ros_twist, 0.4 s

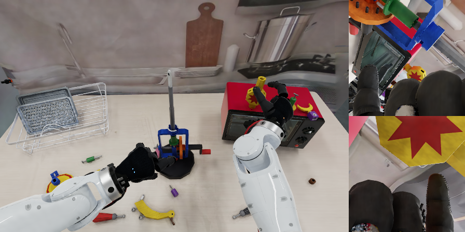R 596 -293 291, 89 37 27, -38 92 0, 39, tips -14 -129 196, -6 -183 192, -4 -127 90, 6 -125 86, 10 -127 69. L 394 51 176, 47 -29 -84, 49 -71 51, 49, tips -40 128 192, -31 185 187, -11 134 94, -1 132 80, 10 126 67. Camera 95 -10 697, 69 2 -72, 0 -100 -3

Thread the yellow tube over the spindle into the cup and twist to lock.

right_twist: {linear: {x: 0.021, y: 0.008, z: 0.005}, angular: {x: 0.00, y: 0.00, z: 0.00}}
right_gripper: {position: 0.041}
right_thumb: {thumb_x: 0.000, thumb_y: 0.000, thumb_z: 0.000}
right_index: {index_x: 0.000, index_y: 0.000, index_z: 0.000}
right_middle: {middle_x: 0.000, middle_y: 0.000, middle_z: 0.000}
right_ring: {ring_x: 0.000, ring_y: 0.000, ring_z: 0.000}
right_little: {little_x: 0.000, little_y: 0.000, little_z: 0.000}
left_twist: {linear: {x: 0.000, y: 0.000, z: 0.000}, angular: {x: 0.00, y: 0.00, z: 0.00}}
left_gripper: {position: 0.050}
left_thumb: {thumb_x: 0.000, thumb_y: 0.000, thumb_z: 0.000}
left_index: {index_x: 0.000, index_y: 0.000, index_z: 0.000}
left_middle: {middle_x: 0.000, middle_y: 0.000, middle_z: 0.000}
left_ring: {ring_x: 0.000, ring_y: 0.000, ring_z: 0.000}
left_little: {little_x: 0.000, little_y: 0.000, little_z: 0.000}
